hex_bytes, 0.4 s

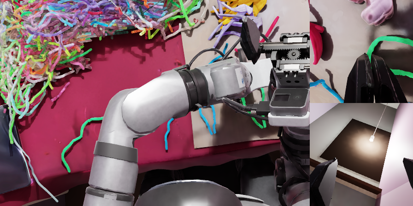R 82 517 137, -30 -88 36, 94 -34 -7, 78. L 72 911 127, 25 96 11, 20 5 -98, 3. Camera 940, -12 99 9, 99 12 0

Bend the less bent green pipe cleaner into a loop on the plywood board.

8018127FF7ED7F98070067F87E978B7EF7F37EAB38
